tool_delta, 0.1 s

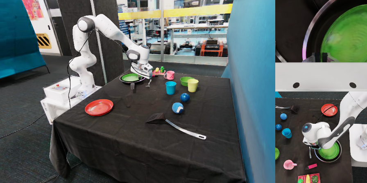R -12 499 1202, -18 98 13, -79 -22 57, 4. Camera 548, -3 46 89, 100 7 0

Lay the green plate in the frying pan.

R499497512501500500496
